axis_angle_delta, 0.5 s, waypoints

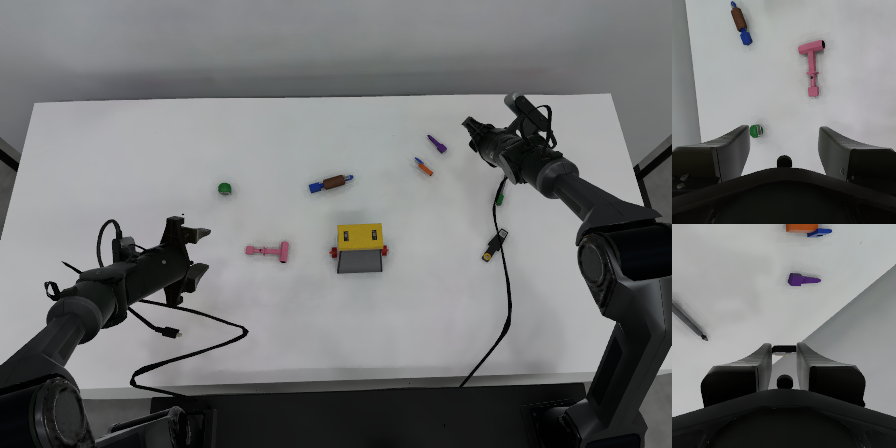R 527 -239 130, 62 3 -78, 51 74 43, 20. L 296 286 170, 55 -32 -78, -79 11 -60, 58. Camera 20 38 954, 38 2 -93, -1 -100 -2

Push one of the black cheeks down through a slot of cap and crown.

right position: -3.3 5.0 2.1; rotation: 0.65 0.40 -0.64 23.9; gripper: 0.0
left position: 0.0 0.0 0.0; rotation: -0.93 -0.27 0.24 0.3; gripper: 5.9
